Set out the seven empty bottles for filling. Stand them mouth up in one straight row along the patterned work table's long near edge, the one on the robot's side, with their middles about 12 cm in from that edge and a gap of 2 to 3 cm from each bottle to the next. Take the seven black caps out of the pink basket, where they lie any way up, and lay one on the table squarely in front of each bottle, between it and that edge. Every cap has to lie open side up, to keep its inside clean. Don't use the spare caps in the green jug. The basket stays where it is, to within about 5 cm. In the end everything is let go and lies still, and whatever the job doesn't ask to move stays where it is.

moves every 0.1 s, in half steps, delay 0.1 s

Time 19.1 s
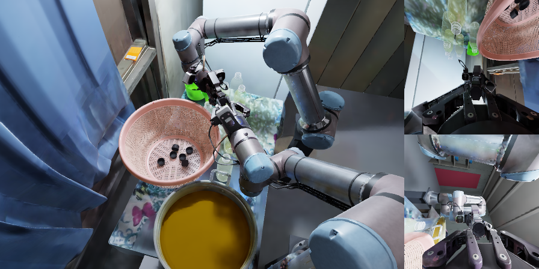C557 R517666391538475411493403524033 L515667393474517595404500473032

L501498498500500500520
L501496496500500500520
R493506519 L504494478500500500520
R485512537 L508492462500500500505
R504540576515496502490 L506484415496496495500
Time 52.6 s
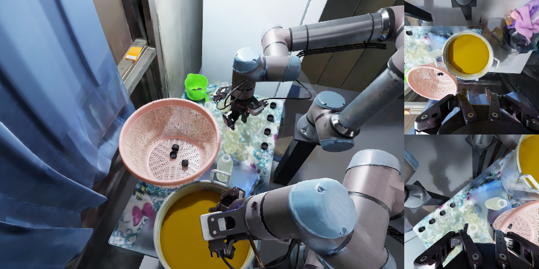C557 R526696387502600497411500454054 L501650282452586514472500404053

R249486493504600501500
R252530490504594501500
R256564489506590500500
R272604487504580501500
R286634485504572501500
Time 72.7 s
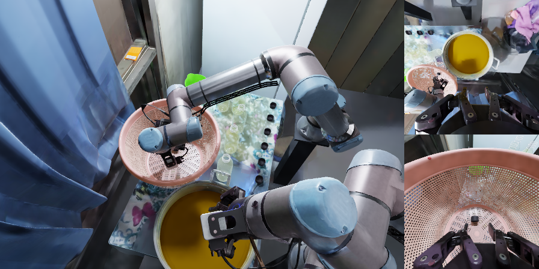C557 R466734385509588546598500480054 L501650283451586514472500404052

R496544516
R498524509
R499512504
R499506502
hold
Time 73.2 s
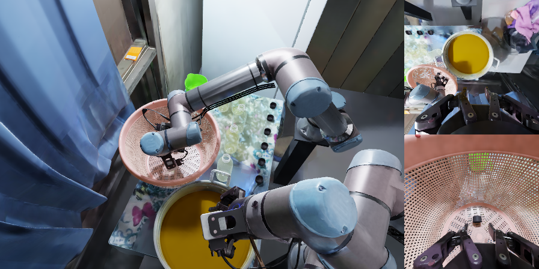C557 R466739386509589546598500480054 L501650283451586514472500404052

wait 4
R506514513
R511530524500498500500
R513558540
R514578550
R513574546
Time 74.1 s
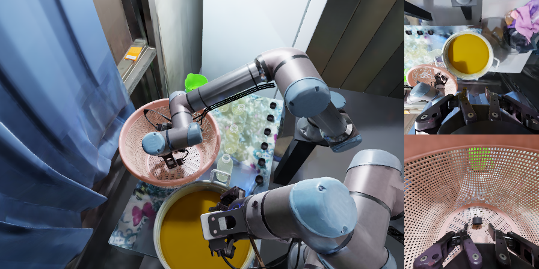C557 R467743389509589546598500480054 L501650283451586514472500404052

R511568539
R507548527
R505530517
R502516508500500500460
R501506504500500500460
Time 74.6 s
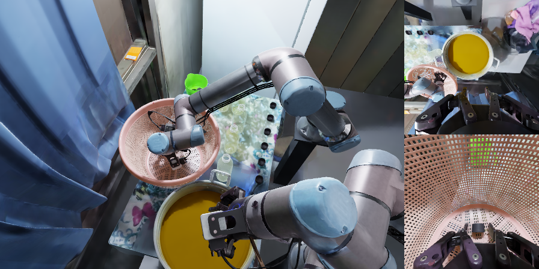C557 R468753394509589546598500481054 L501650283451586514472500404052

R501502502500500500460
hold
R500500500500500500460
R500500500500500500469
R500500500500500500469
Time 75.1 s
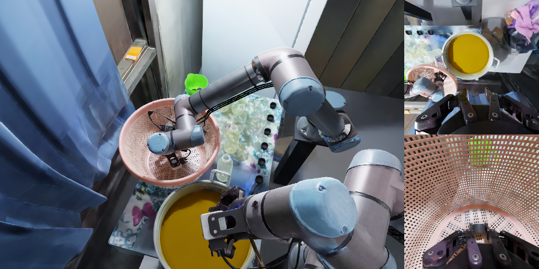C557 R468753395509589546598500481032 L501650283451586514472500404052

R500478492500500500469
R498458484
R497406466
R494358448
R510318431498506507490
R525292418497514513490
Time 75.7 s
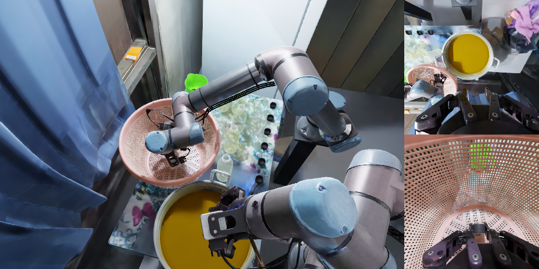C557 R467744391509588546598500481032 L501650283451586514472500404052

R562286410494524522490
R593286408490534530490
R626298407485544537490
R649312409483552542490
R670326411478560550490
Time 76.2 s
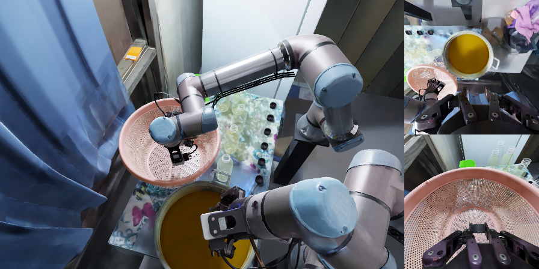C557 R479711377503591540593512465032 L501650283451586514472500404052

R682338414474566555490
R697362416469574560490
R707382417464580566490
R708446411461584569490
R704502406458586572490
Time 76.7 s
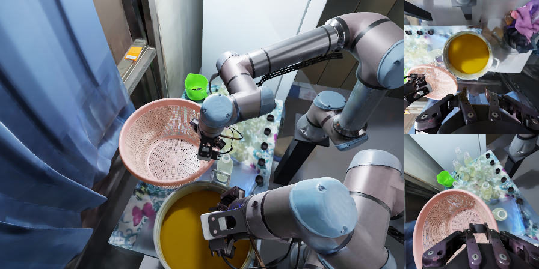C557 R507689364487595528567530432032 L501650283451586514472500404052

R686564401456588572490
R671608398454588573490
R653640399452588574490
R641660401452586574490
R627678404451582570490
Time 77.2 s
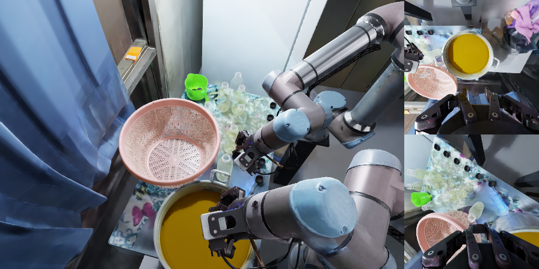C557 R533702349462590519517527405032 L501650283451586514472500404052

R620690409452578567490
R601704422458568557490
R584712437464558549490
R561700458476540534490
R541686474486524523490
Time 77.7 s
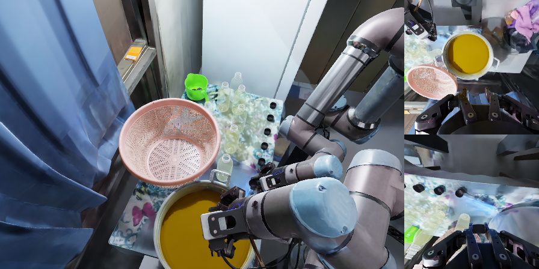C557 R548732336442579519476505403032 L501650283451586514472500404052

R525650487491514513490
R515618494496506507490
R508578498
R504546501
R502524501
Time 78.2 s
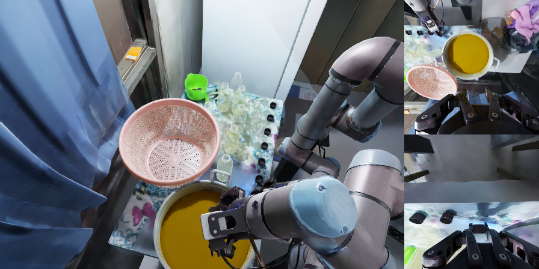C557 R551752334439577519470500405032 L501650283451586514472500404052

R502512499
R502506499
hold
hold
hold
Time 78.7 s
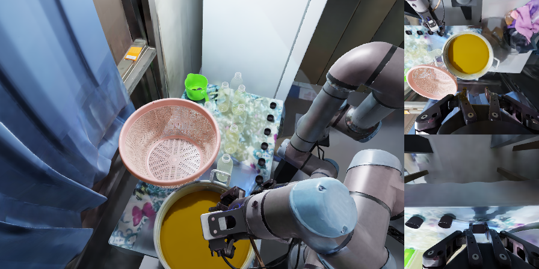C557 R551753335439576519470500405032 L501650283451586514472500404052

hold
R500498500500500500519
R500498500500500500519
R506478498500500500525
R513460496500500500525
R517412508505490488520
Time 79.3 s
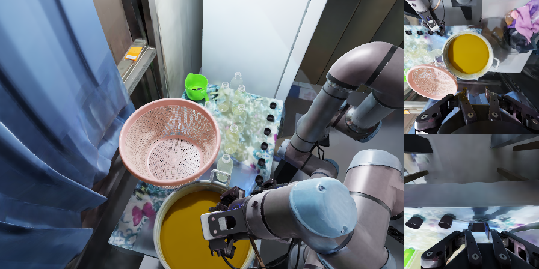C557 R551752334439576519470500405050 L501650283451586514472500404052

R518370520511478478506
R499338550513466465500
R480320578516456454500
R451316601511456451500
R430316613505458451500
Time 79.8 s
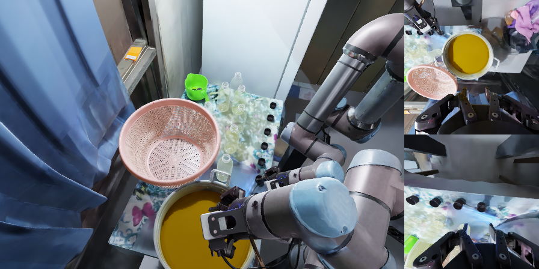C557 R551734339447583517482509402056 L501650283451586514472500404052

R396334612493470458500
R369352605485482467500
R360386587479494477500
R356414571477502486500
R380446552481504493500
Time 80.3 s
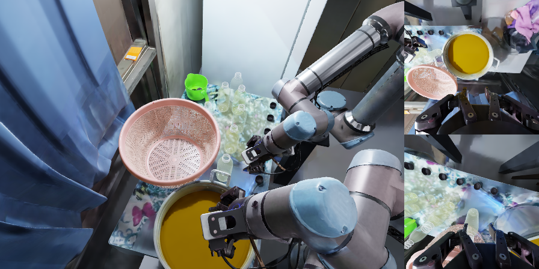C557 R533710356464593507498506400056 L501650283451586514472500404052

R402472537484506496500
R436488522491504498500
R460494513494502500500
R479496506
R488498503
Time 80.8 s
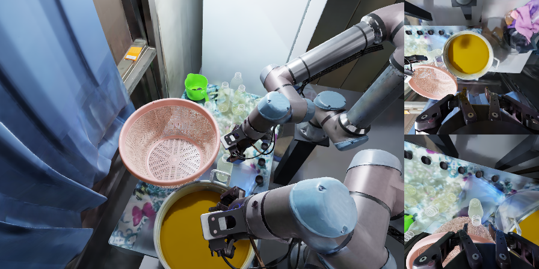C557 R522706360466594502496500400056 L501650283451586514472500404052

R494498502
R496498501
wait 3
R498524501
R497550503
R499572502
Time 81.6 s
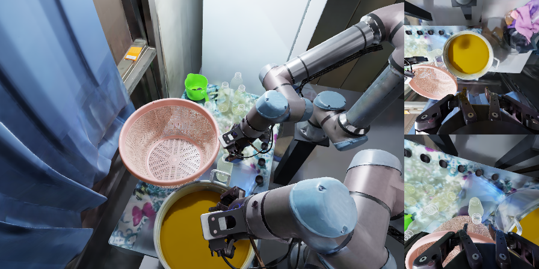C557 R521707360465594501496500400056 L501650283451586514472500404052

R499584502
R501568502
R502548501
R502528501501500498460
R502514501501500498460
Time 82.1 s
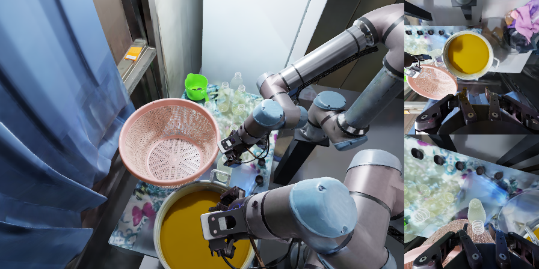C557 R520717360465594501496500400056 L501650283451586514472500404052

R502506499502500499460
hold
R502502499500500500460
R502500499500500500470
R502502499500500500471
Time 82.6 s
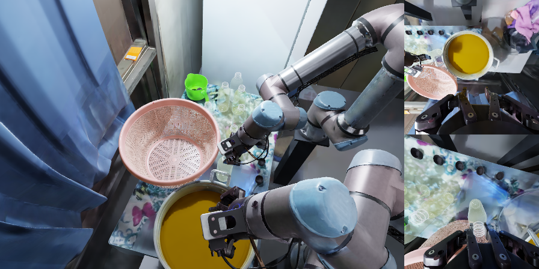C557 R520718360466594502496500400029 L501650283451586514472500404052

R502502499500500500471
R508484498499502498472
R513468496
R557454480500514494490
R599444460501524489490
R611458421500538494490
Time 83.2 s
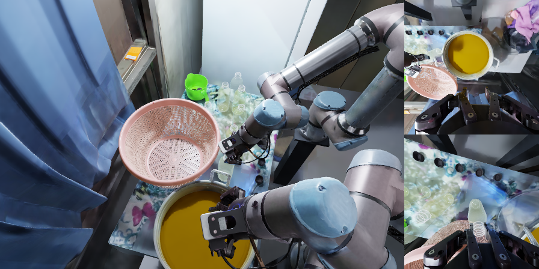C557 R524714359467594502493500400029 L501650283451586514472500404052

R612474388502548499490
R573504380501544504490
R534528385502536508490
R511540414502522506490
R500546442501512504490
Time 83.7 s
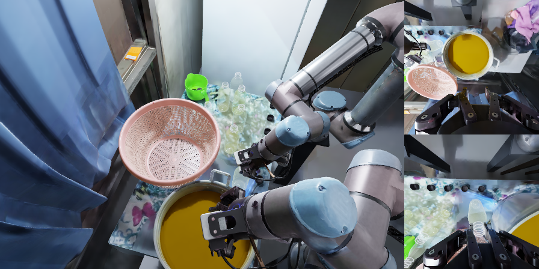C557 R535712345469595509474501403029 L501650283451586514472500404052

R499534467499506504490
R500524484
R500514492
R501508498
R502506499
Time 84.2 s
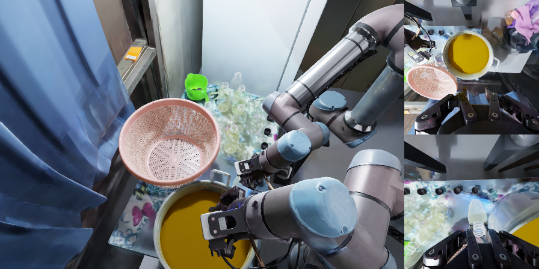C557 R535717339467594510470500405029 L501650283451586514472500404052

R502504499
R502502499
hold
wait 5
R502502501501500498528
R502504501501500498528
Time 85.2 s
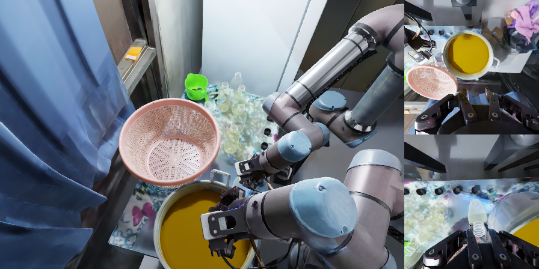C557 R535717339467594510470500405029 L501650283451586514472500404052

R504482501500500500528
R508460498500500500528
R516408512498498501522
R523362525496498501507
R527356584493496498500
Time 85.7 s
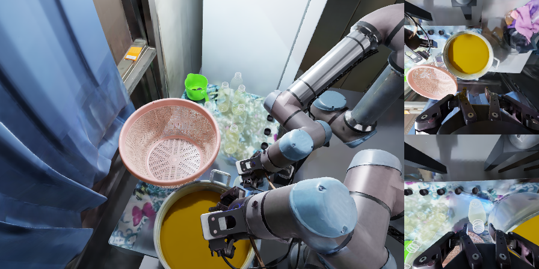C557 R536713340468594510470500405056 L501650283451586514472500404052

R526364638490496494500
R504402686489496484500
R484436718489496474500
R468486727487498462500
R455522728487500454500
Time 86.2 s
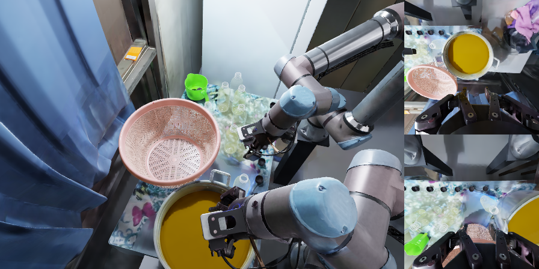C557 R537695364475597505472498404056 L501650283451586514472500404052

R461548704490502455500
R471562678491504459500
R481564634493504467500
R489560596495502474500
R494542560496502485500
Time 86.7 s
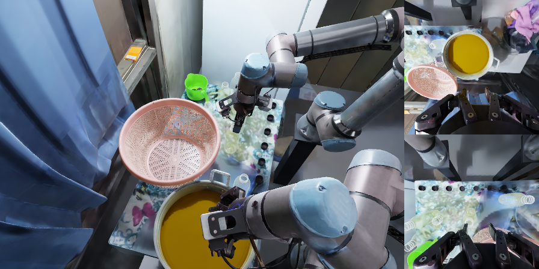C557 R532703391496600501470500405056 L501650283451586514472500404052

R497526534497500490500
R499516519
R500508508
R501504504
hold
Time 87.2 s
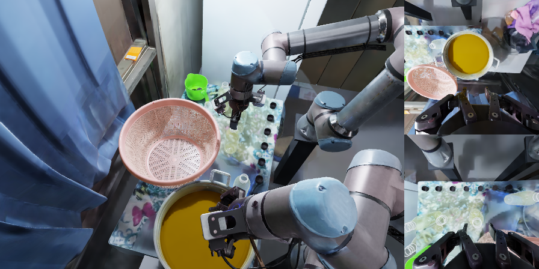C557 R532706395500600500470500405056 L501650283451586514472500404052

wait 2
R500526500
R501552498
R499572498
R499584498
R499566498
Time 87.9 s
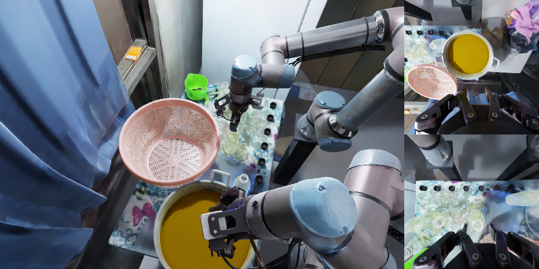C557 R532712395501600500470500405056 L501650283451586514472500404052

R500546500
R500526500501500502460
R500510500501500502460
R498504501501500502460
hold
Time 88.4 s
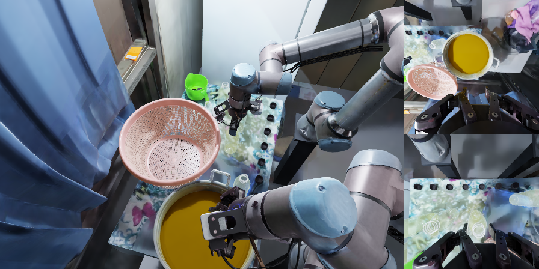C557 R532718395500600500470500405043 L501650283451586514472500404052

R498498501500500500460
R498498501500500500471
R500498500500500500472
R500498500500500500472
R499484498500500500472
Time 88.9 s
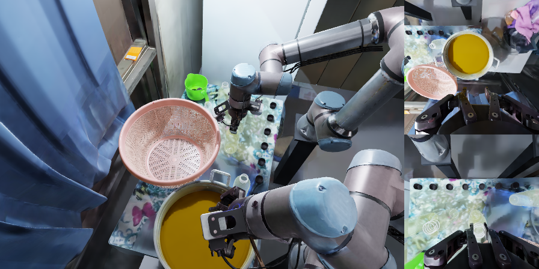C557 R532718395500600500470500405028 L501650283451586514472500404052

R499468498
R512438468505494495490
R527412439507486490490
R547422393507486490490
R562436358507486490490
R560478336502498499490
